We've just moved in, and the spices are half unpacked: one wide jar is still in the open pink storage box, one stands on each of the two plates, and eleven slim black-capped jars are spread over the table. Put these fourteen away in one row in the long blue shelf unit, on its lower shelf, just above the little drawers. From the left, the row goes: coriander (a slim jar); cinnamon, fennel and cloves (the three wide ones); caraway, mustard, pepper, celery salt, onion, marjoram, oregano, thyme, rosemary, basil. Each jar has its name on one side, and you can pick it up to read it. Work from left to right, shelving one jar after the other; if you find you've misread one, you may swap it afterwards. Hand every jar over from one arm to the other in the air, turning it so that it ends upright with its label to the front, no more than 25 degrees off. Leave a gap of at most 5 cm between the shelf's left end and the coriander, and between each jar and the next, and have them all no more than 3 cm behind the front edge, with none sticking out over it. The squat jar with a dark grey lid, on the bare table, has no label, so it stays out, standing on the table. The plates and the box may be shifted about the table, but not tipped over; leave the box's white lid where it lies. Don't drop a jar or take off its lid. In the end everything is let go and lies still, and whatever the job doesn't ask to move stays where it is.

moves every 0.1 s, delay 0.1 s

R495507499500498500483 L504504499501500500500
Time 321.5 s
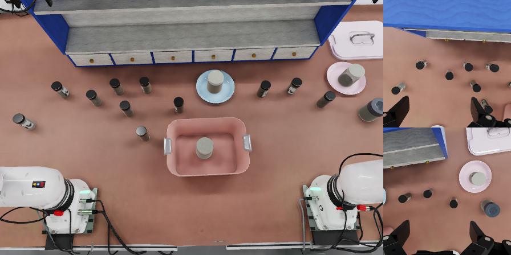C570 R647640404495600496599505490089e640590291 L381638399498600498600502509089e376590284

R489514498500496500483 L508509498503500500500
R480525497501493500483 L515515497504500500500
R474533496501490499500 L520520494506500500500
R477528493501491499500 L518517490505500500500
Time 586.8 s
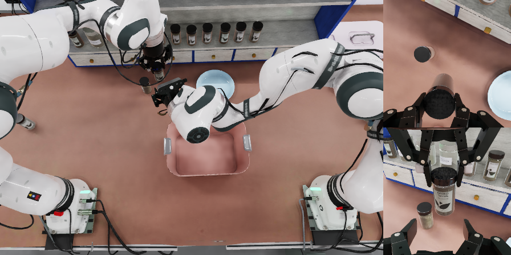C570 R469714377461551577589501545072e598620326 L464705391499600499588501547045e392598303

R504497501
R503499500
R503501498
R502502497
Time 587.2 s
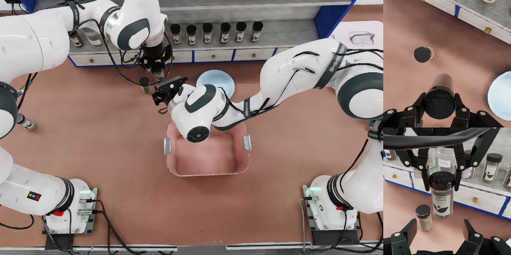C570 R470712378461550577589500545072e598620326 L464705391499600499588501547045e392598303

R502502497
R501501498
hold
hold
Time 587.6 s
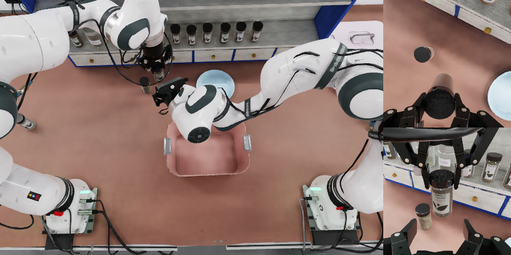C570 R470713378461550577589500546072e598619325 L464705391499600499588501547045e392598303

hold
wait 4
R497502507
R494503514
R489504522
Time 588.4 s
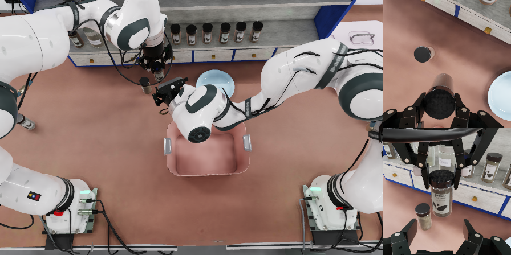C570 R471713378461550577589500546072e599619326 L464705391499600499588501547045e392598303

R484504528
R479505529
R476509528
R476513525
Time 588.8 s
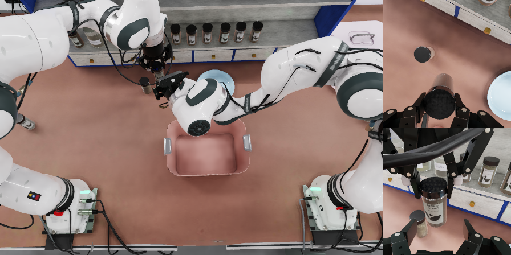C570 R470711385461549578590501544072e598621327 L464705391499600500588501547045e392598303

R476515523
R478515520
R480514518
R482513515
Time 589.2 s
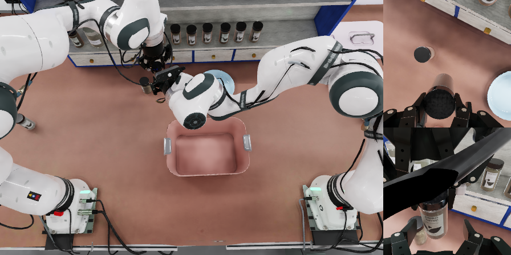C570 R467713390461550577590501544072e597624328 L464705391499600500588501547045e392598303

R484512513
R485511511
R486510509
R487510508
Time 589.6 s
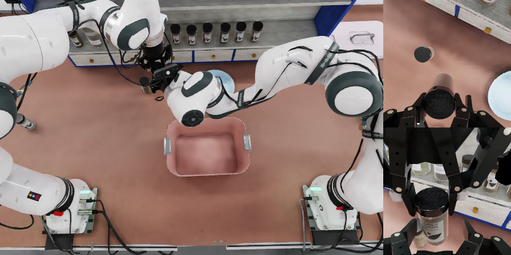C570 R466713391461550577590501544072e596626329 L464705391499600499588501547045e392598303

R488510507
R489510507
R490510507
R492509505
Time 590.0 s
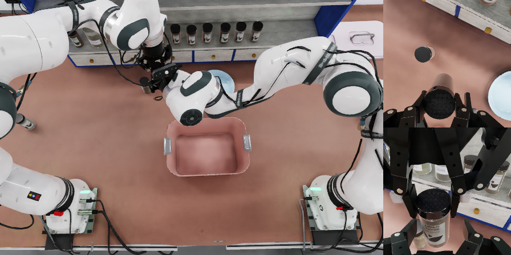C570 R464714392461551577589500545072e595628330 L463705390499600500588501547045e392598303

R494507504
R497503501501499500460
R499499500501500500460
R500496499501500500460
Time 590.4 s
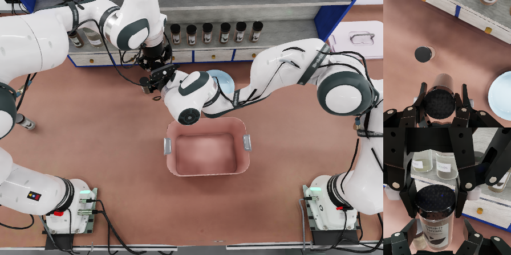C570 R463717393461551577589500546064e594631331 L463705390499600500588501547045e392598303

R501495498501500500460
R502496499501500500460
R503496499501500500460
R503496499501500500460
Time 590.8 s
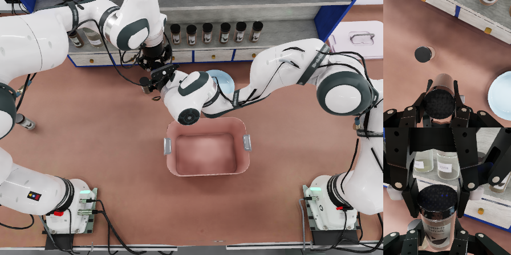C570 R462716393460550577589500546043e594631332 L463705391499600500588501547045e392598303

R503496499
R503496499
R503496499
R503497499
R503497499 L500501500500500499518
R503497499 L500502500500500499518
R503497499 L500502500500500499518
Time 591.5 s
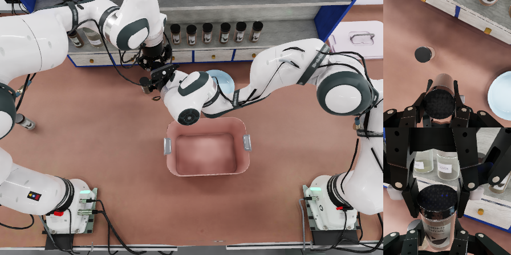C570 R462716393460550577589500546043e594631331 L463705391499600500588501547050e392598303

R503498499 L500502500500500499513
R505501500
R505504501 L502499501
R504505502 L502499501
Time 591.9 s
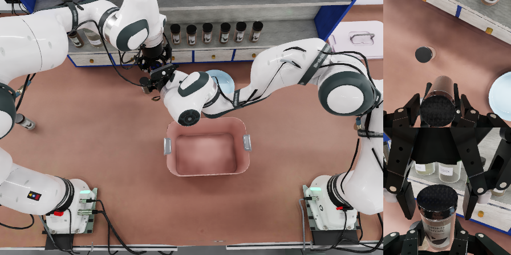C570 R462714393460549577589499547043e594630331 L463705391499600500588501548063e392598303

R502504501 L502499500
R500503501
R499502500
R498501499
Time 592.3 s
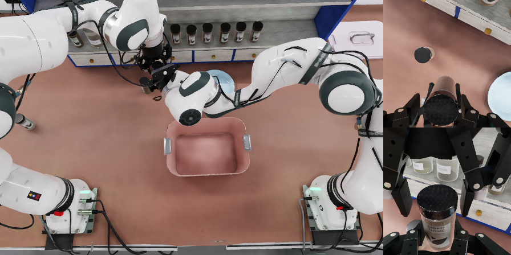C570 R463715393460549577589499546043e594630331 L463705391500600500588500548063e392598303

R498501499 L501490499
R498501499 L501481499
R498501499 L501475499
R498501499 L500471499
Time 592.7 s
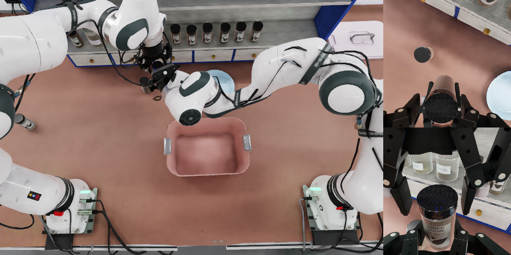C570 R463715393460549577589500546043e594630331 L464703391501600501588499548063e391597301

R507501502499501500490 L492478497498500501509
R515501504 L485487496498499501509
R530501508499502500490 L475496493498499501508
R542499511499503500490 L467503491498498501500
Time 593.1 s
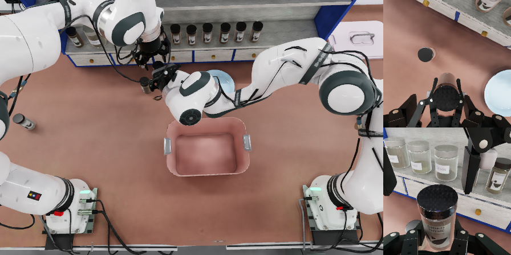C570 R465716394461550578589500545043e596629332 L461698391501600501587499549072e390596298

R542497510 L468504489
R546495510500502499490 L465504488499498501500
R548494509 L464503489500498500500
R550494509501502500490 L461504488500497500500
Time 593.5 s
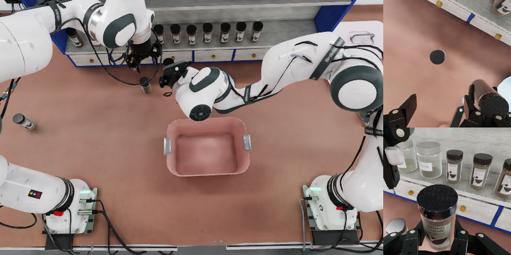C570 R475717398464551578591501542043e601625332 L453700388500600499586501551072e388594295

R552494509 L458504488501497500500
R552493509502502500490 L457504488501497500500
R552492509 L458504487501497499500
R551492509503501500490 L458504487501497499500
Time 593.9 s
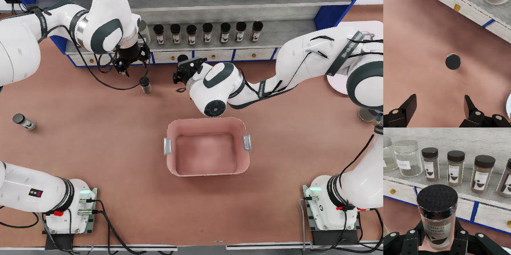C570 R490717402467552579592501538043e608618331 L442702385499600499584501554072e385592289

R550491509503501500490 L458503487501497499500
R550491509 L458503487
R549491509502501500490 L459503487501497500500
R549491509 L460503487
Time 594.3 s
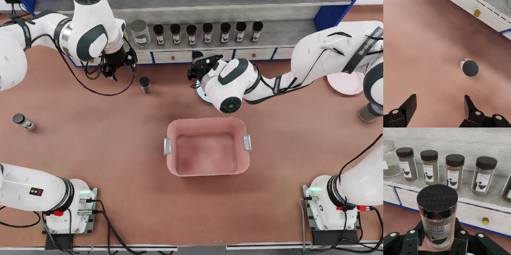C570 R507717407470552580594501534043e615612328 L428704382499600499582501557072e382590282

R548491509502501500490 L461503488501497499500
R547490509 L461503488501497499500
R547490509503501500490 L461503488501497499500
R547490509 L461502488
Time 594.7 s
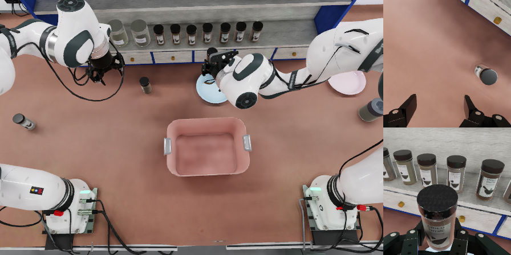C570 R522717412473552581595501531043e621607324 L416707378499600499580501560072e380590276

R547491509503501499490 L461502488501497499500
R546491508 L461502488501497499500
R545490509502501499490 L461502488501497499500
R545490509 L462502489
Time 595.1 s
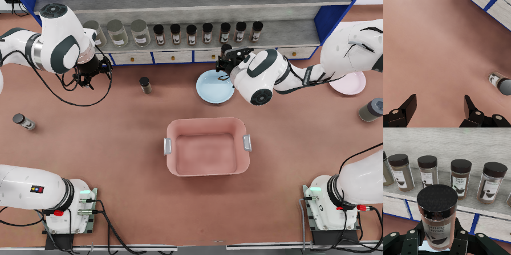C570 R536717416476552582596501528043e625604321 L404709375499600499578502563072e378589271

R545490509502501500490 L462502489501498499500
R545490509 L462501489501498499500
R545491509502501500490 L462501489501497499500
R544491509 L461501490502497499500
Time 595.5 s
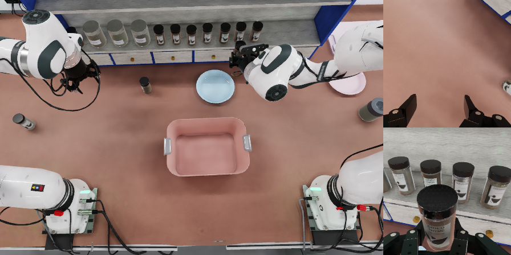C570 R551716421478552583597501525043e629601318 L393711371500600498576501565072e377589267

R544491509502501499490 L461502490
R544491509 L460502490502498500500
R543490509502500499490 L460502489
R543491509502500500490 L459501490501498501500
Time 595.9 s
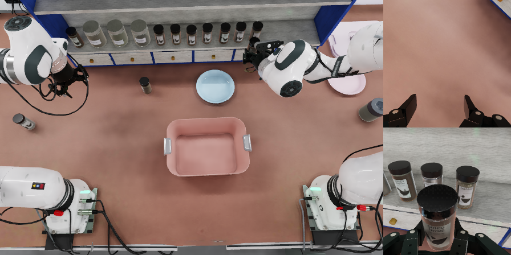C570 R566716425481551584598501522043e632599315 L382713368501600499573500568072e376590264

R543491510502501499490 L458501490
R543491511 L456501490501498502500
R541492511502500499490 L456502491501499503500
R535493518502500500490 L453502490502498503500
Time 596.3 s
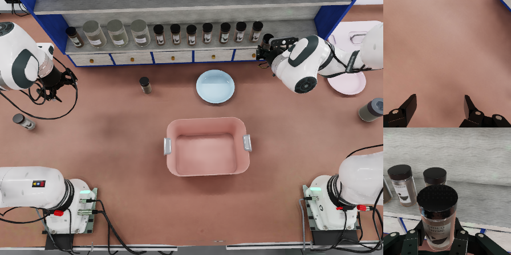C570 R580716429484551584598501519043e635598314 L371715365502600499570499571072e375590262

R529494524 L451503489502498503500
R519495525501499499490 L456502490
R505496530e519512521 L455502489501499502500
R495499535e521517529 L454502489501499502500
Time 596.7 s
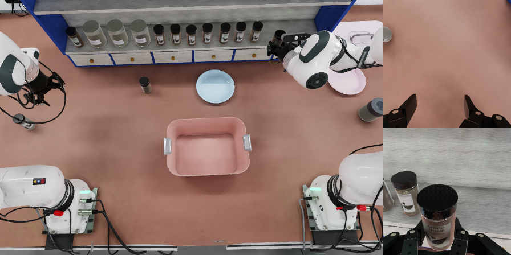C570 R590714434487550586599500515043e638599315 L359717362502600499567499574072e374590261

R489504534500496500490 L458501491
R487508537499497500490 L455502490501499503500
R486510538499497500490 L453503490500499503500
R486509535499497500490 L458503491500499503500
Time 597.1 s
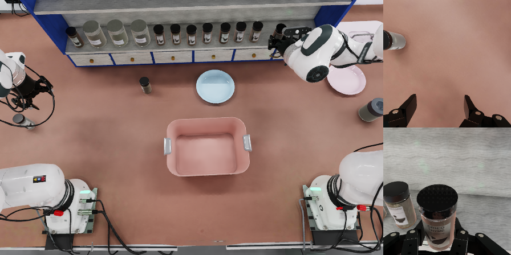C570 R590714442486549586599500516043e641601319 L347719358502600500565498576072e373590260

R487510530499497499490 L455505490500499503500
R488512526499498499490 L453507490499499503500
R489511521 L457508492
R489511516e511517521 L454511492499499502500
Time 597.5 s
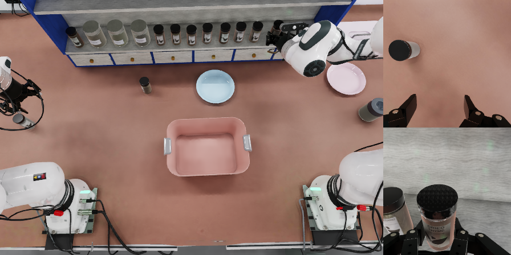C570 R589716447485549586599501516043e644605325 L336720354502600501562498578072e372590260

R490511513e511516518 L451513492498499502500
R490509511 L456513494498499503500
R492507511 L454515494497499503500
R494506511 L454516496497499503500
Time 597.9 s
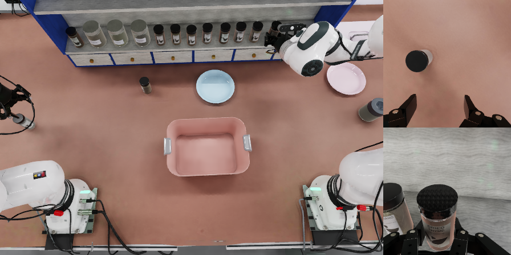C570 R588719448485550585599501517043e644607327 L326723351503600503559496580072e371590263

R494504511 L458515498497500503500
R494504511 L461517499497500503500
R494504511 L466517500497501503500
R494504511 L470516500497501503500
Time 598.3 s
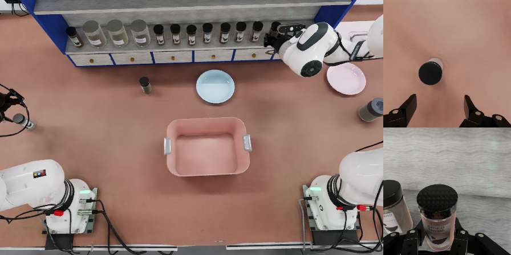C570 R588720448485550585599501517043e645608328 L318727349502600503558497582072e368590268

R494503511 L474515501497501502500
R494503511 L478510502497501502500
R493502511e514512512 L482509503497501502500
R493503511e515512512 L484509504
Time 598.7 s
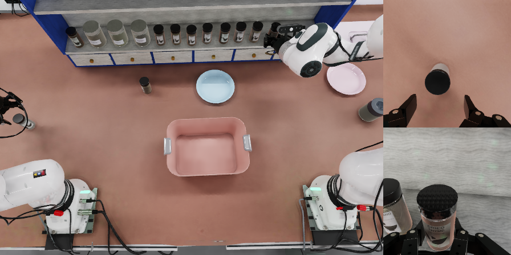C570 R588720448485550585599501517043e646608329 L315731348501600502557498582072e366590272

R495504510 L486510504
R498506507 L486511504
R499505505 L486511503
R497502503 L487510503
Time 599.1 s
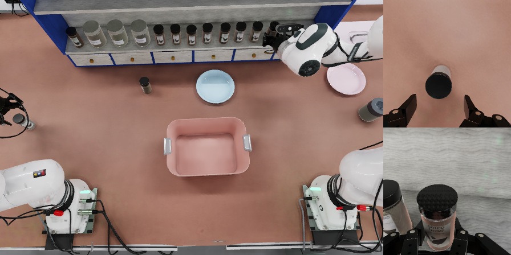C570 R587721450485550585599501517043e648610331 L314734348500600501557499582072e365590275

R497501502 L488507504
R497501501 L489505504
R497501501 L489503505
R498501501 L489502505
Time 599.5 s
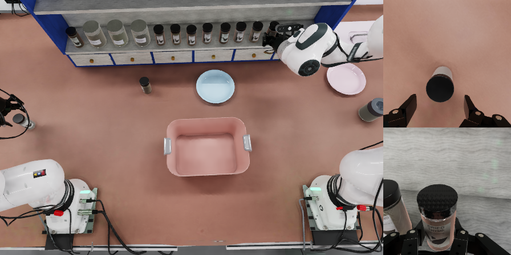C570 R587721450485550585598501517043e648611331 L314735348500600501558499582072e365590276

R499501501 L490501505
L490501505
L491502505
L495502504
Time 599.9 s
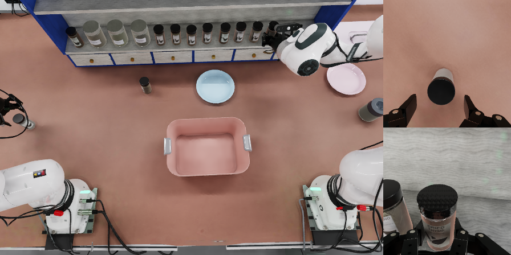C570 R586721450485550585598500518043e649611331 L311735348500600501558500582072e364590278

L498502503
L502501502
L503499501
L504498500
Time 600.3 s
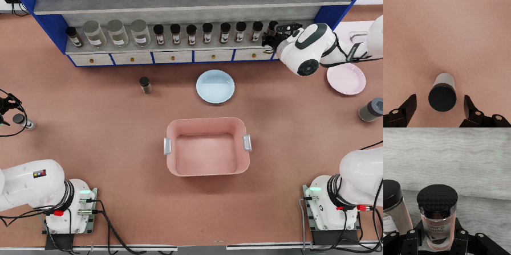C570 R586721450485550585598500518043e649611331 L310736349499600499558501581072e363591280

L503498499
L502498498
L502498498
L502498498
L502498499
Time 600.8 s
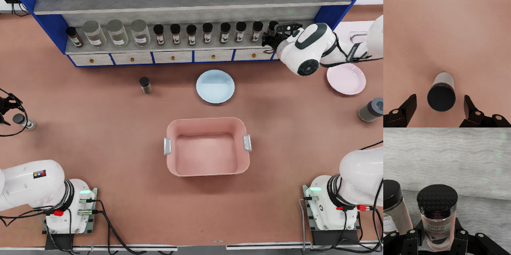C570 R586721450485550585598500518043e649611331 L311736349500600499558501581072e363591280

L502497499
L502497499
L502497500
L501497500
L501498500
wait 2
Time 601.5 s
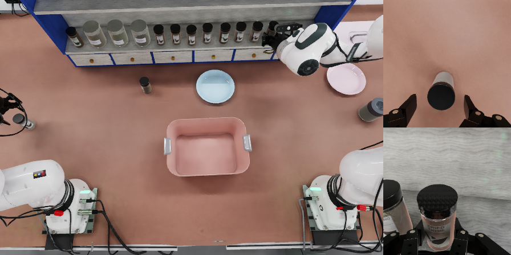C570 R586721450485550585598500518043e649611331 L311735349500600500558500581072e364591279

L501501499
L501501498
L501501498
R500501500499500500520 L501507498
R500501500499500500520 L501514499
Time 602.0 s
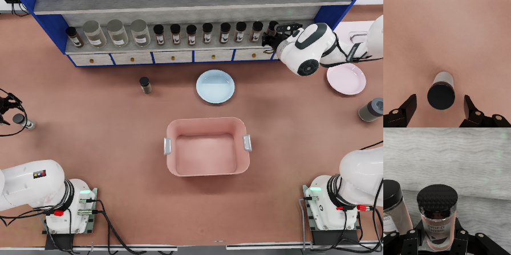C570 R586721450485550585598500518043e649611332 L311735349500600499558500581072e364591279

R500500500499499500520 L500517499
R500498500500499500515 L499520501
R499494498 L497520502
R497490496 L495520503
